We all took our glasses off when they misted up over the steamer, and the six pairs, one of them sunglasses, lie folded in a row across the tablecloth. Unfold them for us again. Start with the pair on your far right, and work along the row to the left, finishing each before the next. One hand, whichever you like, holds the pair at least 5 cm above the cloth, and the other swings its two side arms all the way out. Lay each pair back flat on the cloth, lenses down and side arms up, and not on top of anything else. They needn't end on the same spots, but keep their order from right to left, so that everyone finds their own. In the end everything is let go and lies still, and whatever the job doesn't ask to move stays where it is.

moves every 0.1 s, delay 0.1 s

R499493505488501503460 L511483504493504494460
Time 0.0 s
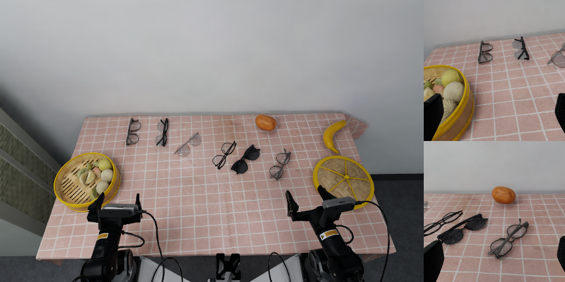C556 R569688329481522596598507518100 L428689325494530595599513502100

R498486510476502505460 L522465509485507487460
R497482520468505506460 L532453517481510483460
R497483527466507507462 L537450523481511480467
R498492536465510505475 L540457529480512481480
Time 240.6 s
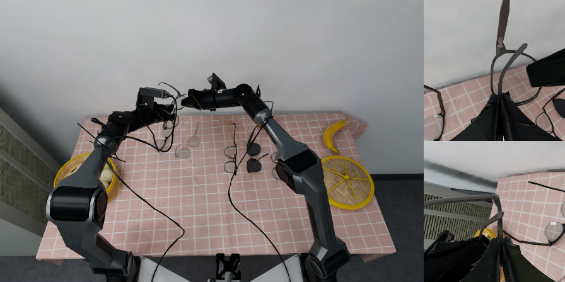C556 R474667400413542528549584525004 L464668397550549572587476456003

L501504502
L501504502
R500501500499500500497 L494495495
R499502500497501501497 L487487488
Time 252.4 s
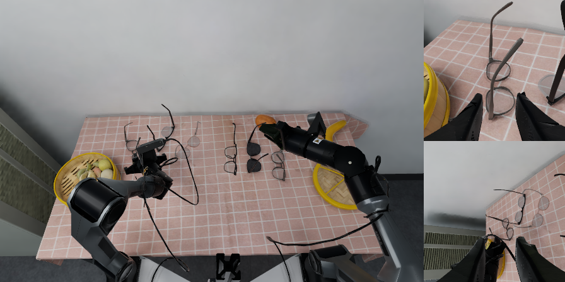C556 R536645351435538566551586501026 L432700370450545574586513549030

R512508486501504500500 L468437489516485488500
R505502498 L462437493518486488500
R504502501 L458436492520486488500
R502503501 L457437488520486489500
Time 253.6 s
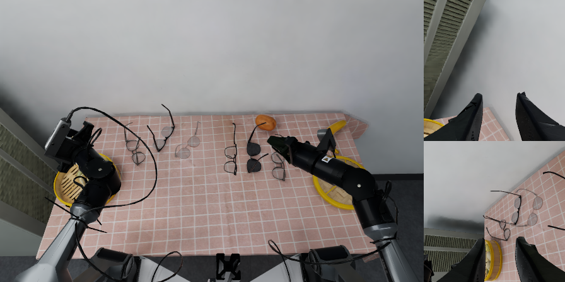C556 R540646345438536569550586501026 L394641349426514566551448568030

R502503501 L471450451520490497500
R502503501 L482467466513494499500
R502503501 L492483483507498500500
R502503501 L499494496
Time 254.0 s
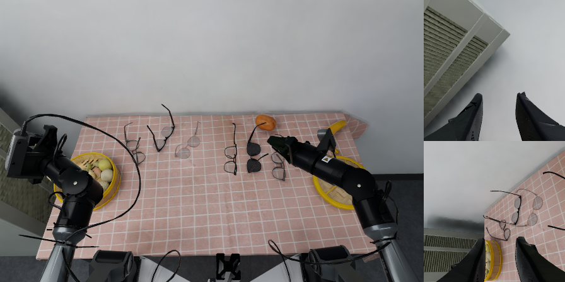C556 R540646345438536569550586501026 L385627334418504557541433562030

R502503501 L501497500
R502503501 L502497501
R502503502 L502497501
R502503501 L502497501
R501503501 L502497501
R501503501 L502497501
R501503501 L502498502
R501503501 L501498502
R501503501
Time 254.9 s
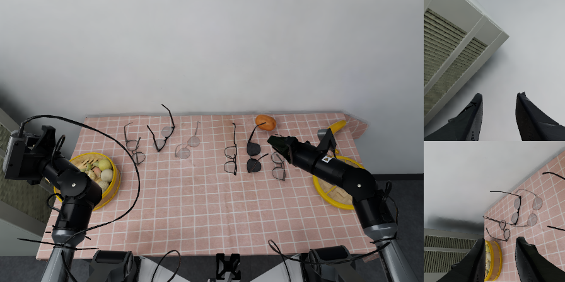C556 R540646345438536570550586500026 L385627334419503558541433561030

R501503501
R501503501
R501502501
R501502501
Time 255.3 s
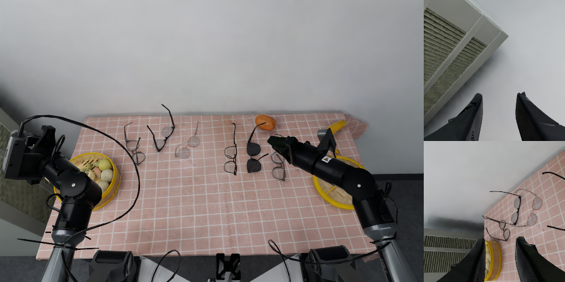C556 R540647345438536569550586500026 L385627334419503558542433561030

hold
hold
hold
hold
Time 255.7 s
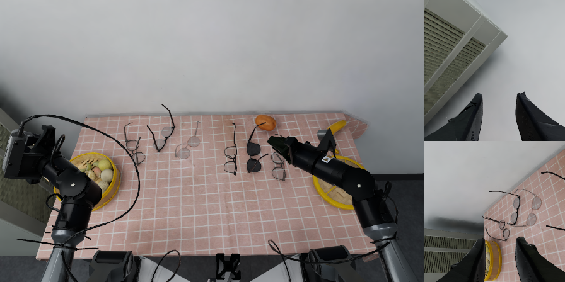C556 R540647345438536569550586500026 L385626335419503558542433561030

hold
hold
hold
hold
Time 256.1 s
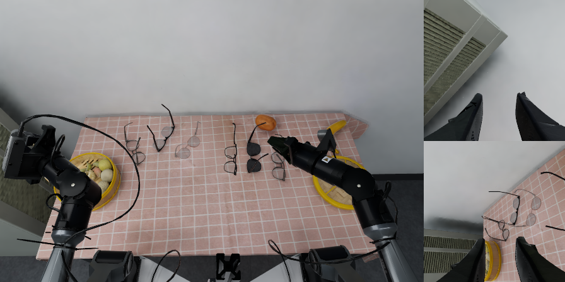C556 R540647345438537570551586500026 L385626335419503559542433561030

hold
hold
hold
hold
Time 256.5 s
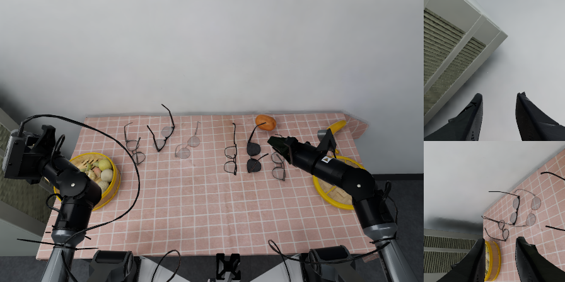C556 R540647345438537570551586500026 L385626335419503559542433561030

hold
hold
